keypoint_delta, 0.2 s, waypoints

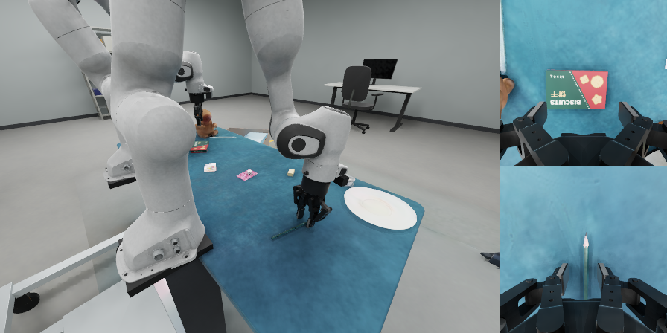R 173 427 435, -9 99 -5, 48 0 -88, 35. L -276 290 1023, 0 100 0, 10 0 -99, 85. Camera 450, 0 49 87, 100 0 0

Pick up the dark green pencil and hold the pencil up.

R499500500506501498502501507 L500499498501501497500500506
